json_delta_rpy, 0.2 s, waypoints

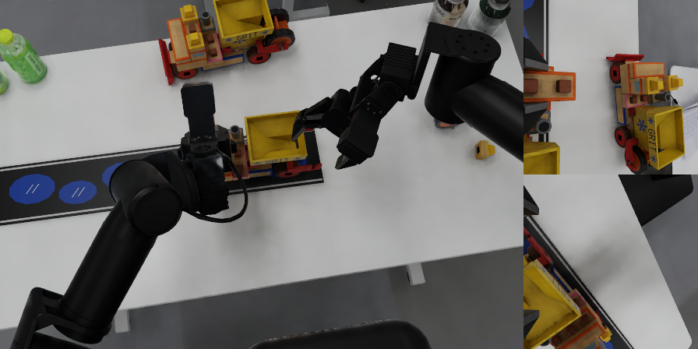R 465 -97 184, -18 52 -83, 57 74 34, 86. L 529 87 172, 65 -1 -76, -3 -100 -1, 31. Camera 140 51 1113, 30 -5 -95, -16 -99 0

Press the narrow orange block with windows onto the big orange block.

{"right": {"position": {"x": -16.9, "y": -43.0, "z": -13.1}, "rotation": {"roll": -1.3, "pitch": -5.3, "yaw": 11.5}, "grip": 0.75}, "left": {"position": {"x": -9.0, "y": -17.3, "z": -18.7}, "rotation": {"roll": -0.5, "pitch": 0.1, "yaw": 0.6}, "grip": 0.00}}
